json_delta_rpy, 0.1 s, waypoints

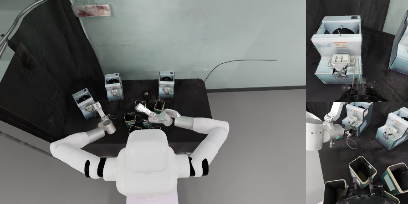R 377 73 182, 32 74 -59, 92 -39 2, 28. L 478 378 84, 72 50 -48, 57 -82 0, 8. Camera -128 -20 1319, 48 -2 -88, -1 -100 1

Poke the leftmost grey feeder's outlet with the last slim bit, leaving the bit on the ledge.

{"right": {"position": {"x": 0.4, "y": 0.5, "z": 0.0}, "rotation": {"roll": 0.3, "pitch": 0.4, "yaw": 0.0}, "grip": 0.43}, "left": {"position": {"x": -13.4, "y": -8.8, "z": 15.4}, "rotation": {"roll": 0.1, "pitch": 0.1, "yaw": -0.1}, "grip": 0.11}}
